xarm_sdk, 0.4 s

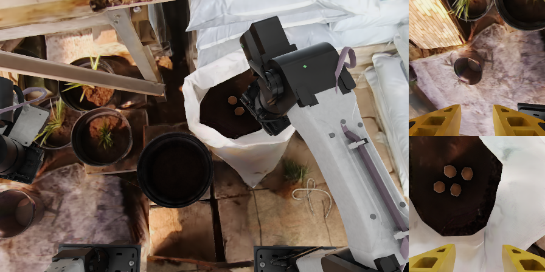R 340 -142 353, 14 -6 -99, -78 -63 -7, 37. L 230 334 390, 7 40 -92, -25 -88 -40, 25. Camera 166 -21 881, 22 1 -97, 1 -100 -1
right.set_servo_cartesian([340.0, -141.8, 352.9, -176.0, -8.0, -51.5])
right.set_gripper_position(337)
left.set_servo_cartesian([229.9, 333.9, 389.6, -156.5, 2.2, -14.6])
left.set_gripper_position(229)

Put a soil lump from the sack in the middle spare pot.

right.set_servo_cartesian([365.6, -111.9, 298.3, -179.3, -11.4, -52.6])
right.set_gripper_position(351)
left.set_servo_cartesian([229.8, 333.8, 389.8, -156.4, 2.2, -14.6])
left.set_gripper_position(236)
